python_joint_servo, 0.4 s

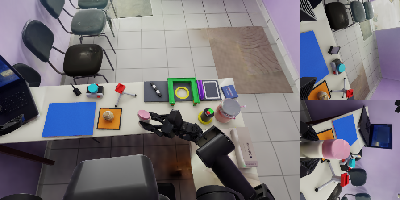R joints 11 -42 9 -134 -26 30 35, 372 -54 135, 41 83 -38, 90 -45 -1, 30. L joints 4 35 47 -142 -18 82 -92, 375 437 279, 75 -32 -58, -39 -92 0, 103. Camera 81 -72 919, 45 -2 -89, -4 -100 0
right.servo_j([0.198, -0.740, 0.151, -2.336, -0.451, 0.523, 0.604])
right.gripper.move(0.030)
left.servo_j([0.069, 0.618, 0.816, -2.479, -0.310, 1.423, -1.608])
left.gripper.move(0.103)

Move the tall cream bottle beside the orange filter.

right.servo_j([-0.095, -0.718, 0.365, -2.160, -0.406, 0.479, 0.823])
right.gripper.move(0.000)
